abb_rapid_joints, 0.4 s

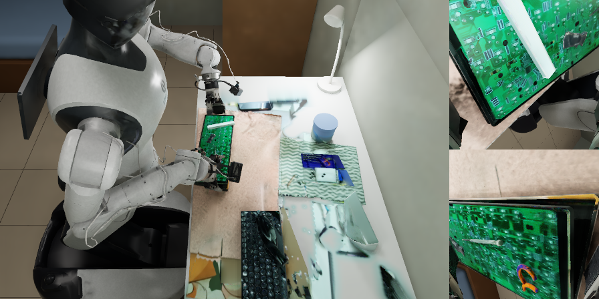R joints -103 -89 58 -114 -61 38 48, 284 42 40, 45 45 -77, -18 -80 -58, 120. L joints 104 -36 -90 -88 -1 -34 -65, 258 338 45, 11 -70 -71, -28 -71 65, 120. Camera 290 -731 1116, 1 64 -77, 100 0 1
T_ROB_R: MoveAbsJ [-102.8,-89.1,57.9,-113.9,-60.6,37.7,47.7], vmax, fine, tool0;
T_ROB_R: g_MoveTo 120.2;
T_ROB_L: MoveAbsJ [103.8,-35.7,-89.7,-88.2,-0.8,-34.2,-64.7], vmax, fine, tool0;
T_ROB_L: g_MoveTo 120.2;

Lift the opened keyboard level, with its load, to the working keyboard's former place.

T_ROB_R: MoveAbsJ [-102.8,-89.0,57.9,-113.8,-60.6,37.7,47.7], vmax, fine, tool0;
T_ROB_L: MoveAbsJ [102.9,-36.4,-88.8,-87.2,0.0,-34.6,-64.5], vmax, fine, tool0;
